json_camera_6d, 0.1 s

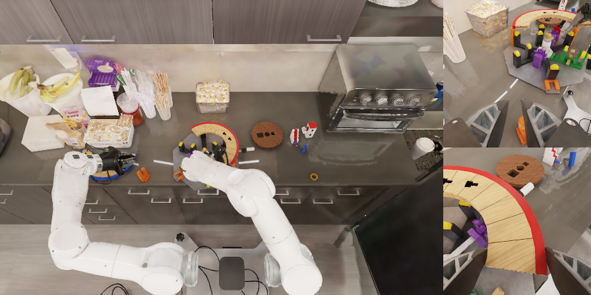R 23 64 1257, 46 -2 89, 74 57 -37, 60. L -388 46 1209, 62 -11 78, 62 68 -39, 14. Camera 1234, -1 -51 -86
{"right": {"position": [0.023, 0.064, 1.257], "rotation": [0.496, -0.824, -0.275, 0.738, 0.566, -0.367], "gripper": 0.060}, "left": {"position": [-0.388, 0.046, 1.209], "rotation": [0.491, -0.722, -0.488, 0.615, 0.684, -0.393], "gripper": 0.014}}

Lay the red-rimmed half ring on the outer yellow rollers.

{"right": {"position": [0.009, 0.068, 1.263], "rotation": [0.504, -0.818, -0.276, 0.730, 0.575, -0.369], "gripper": 0.019}, "left": {"position": [-0.388, 0.046, 1.209], "rotation": [0.491, -0.722, -0.488, 0.615, 0.684, -0.393], "gripper": 0.014}}
